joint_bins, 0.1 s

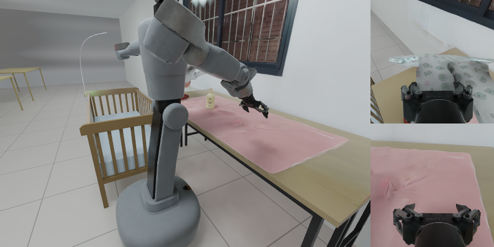R joints -150 30 83 139 73 -26 14, 336 -354 170, 70 10 -70, 14 -99 -1, 101. L joints 142 -31 -111 -121 -123 23 -64, 357 675 321, 53 59 -62, 79 -60 10, 80. Camera -343 -915 451, 41 83 -38, 90 -44 0

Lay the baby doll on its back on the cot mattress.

128 128 128 128 128 128 128 254 131 110 124 127 133 131 127 98
